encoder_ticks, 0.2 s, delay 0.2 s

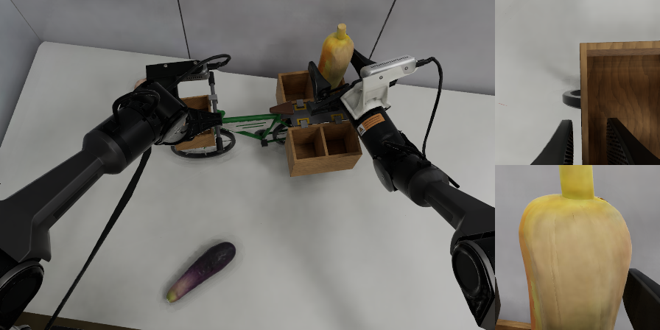R joints 17 120 -69 -17 -45 10, 542 -88 207, 86 50 -8, 50 -87 -2, 72. L joints -26 104 -80 18 56 -49, 394 176 169, 33 10 -94, 26 -97 -1, 19. Camera 76 7 865, 36 5 -93, 13 -99 0
2239,3417,1267,1858,1532,2166,72,1757,3226,1137,2248,2685,1490,19

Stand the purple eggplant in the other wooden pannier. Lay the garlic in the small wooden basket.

2235,3399,1302,1857,1517,2163,72,1764,3218,1137,2235,2688,1499,20
